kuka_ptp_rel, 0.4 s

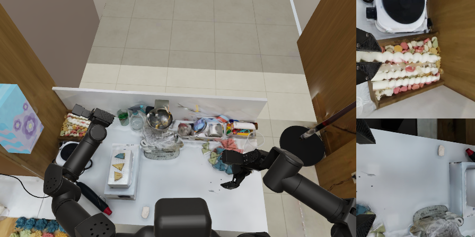R joints 58 -96 -70 -141 -54 48 53, 325 -169 275, 0 50 -87, 100 0 0, 108. L joints -57 50 -54 -79 124 -11 89, 568 484 158, 20 50 -84, 97 -21 11, 19. Camera -6 7 1316, 49 2 -87, 6 -100 1

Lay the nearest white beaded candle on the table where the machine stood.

L: PTP_REL {A1 -24.89, A2 10.61, A3 -34.04, A4 -27.27, A5 14.90, A6 -15.98, A7 0.10}
L: GRIP(0.0)
